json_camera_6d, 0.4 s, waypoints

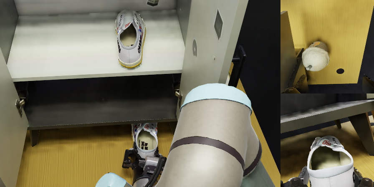R 16 177 1141, 1 -51 86, 97 21 12, 69. L -511 65 741, -4 25 97, -100 5 -5, 88. Camera 1001, 0 -67 -74
{"right": {"position": [0.016, 0.177, 1.141], "rotation": [0.241, -0.833, -0.498, 0.970, 0.210, 0.118], "gripper": 0.069}, "left": {"position": [-0.511, 0.065, 0.741], "rotation": [0.061, 0.967, -0.248, -0.998, 0.050, -0.050], "gripper": 0.088}}

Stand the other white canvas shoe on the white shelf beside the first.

{"right": {"position": [0.016, 0.177, 1.141], "rotation": [0.239, -0.838, -0.491, 0.971, 0.210, 0.115], "gripper": 0.027}, "left": {"position": [-0.511, 0.065, 0.741], "rotation": [0.061, 0.967, -0.248, -0.998, 0.050, -0.050], "gripper": 0.088}}
